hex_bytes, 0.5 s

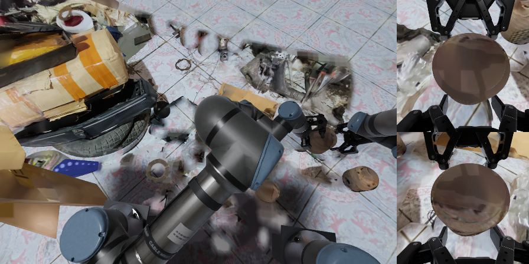R 563 951 324, -57 82 7, 14 1 99, 74. L 463 946 339, 56 83 -8, -13 -1 -99, 74. Camera 1002, -6 92 38, 100 7 0

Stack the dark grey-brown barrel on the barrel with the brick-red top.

98381C7D682B7F87BF28E7A67F467E82180C7B5272
